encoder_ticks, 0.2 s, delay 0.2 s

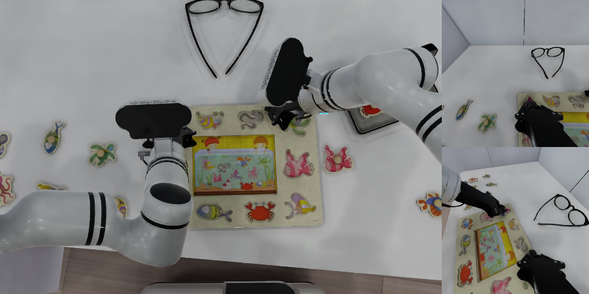R joints 52 109 -116 -39 -111 -53 125, 417 -54 18, 16 41 -90, 94 -34 1, 0. L joints -52 -110 164 80 168 73 -285, 377 126 27, 57 11 -82, 6 -99 -9, 12. Camera 151 2 852, 23 4 -97, 1 -100 -4
2641,3292,731,1599,790,1443,3466,0,1453,795,3910,2964,3956,2880,-1196,12

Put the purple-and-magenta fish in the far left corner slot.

2639,3293,728,1602,788,1442,3465,0,1454,799,3910,2964,3954,2873,-1197,27
